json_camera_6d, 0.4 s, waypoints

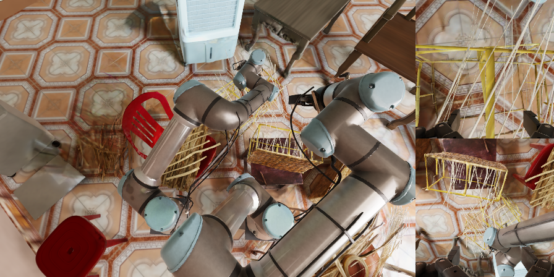R 326 -121 697, -1 -11 99, -100 -5 -2, 87. L 247 -328 1300, 2 21 98, 78 -62 11, 88. Camera 1471, 2 -38 -93
{"right": {"position": [0.326, -0.121, 0.697], "rotation": [-0.052, 0.993, 0.108, -0.999, -0.051, -0.016], "gripper": 0.087}, "left": {"position": [0.247, -0.328, 1.300], "rotation": [-0.629, -0.757, 0.177, 0.777, -0.619, 0.114], "gripper": 0.088}}

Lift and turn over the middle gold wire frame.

{"right": {"position": [0.326, -0.121, 0.697], "rotation": [-0.052, 0.993, 0.108, -0.999, -0.051, -0.016], "gripper": 0.087}, "left": {"position": [0.249, -0.329, 1.321], "rotation": [-0.629, -0.757, 0.177, 0.777, -0.619, 0.114], "gripper": 0.053}}
